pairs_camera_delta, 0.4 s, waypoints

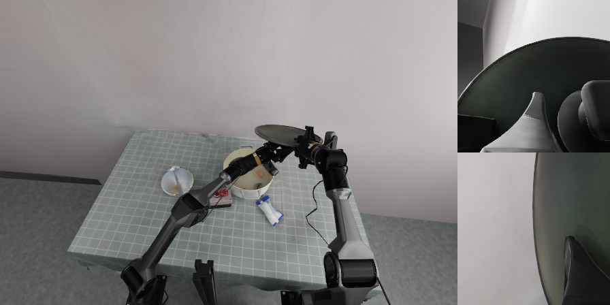R 244 -33 779, -12 -26 96, -11 96 24, 21. L 232 -30 870, 91 -41 -7, -13 -45 88, 70. Camera 928, 3 -65 -76

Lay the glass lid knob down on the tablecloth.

R: position x=+0 y=+0 z=-2 rotation rx=+0.5 ry=-0.3 rz=+0.3 grip=-21 | L: position x=-11 y=+29 z=+18 rotation rx=-8.3 ry=-6.2 rz=+4.4 grip=-1
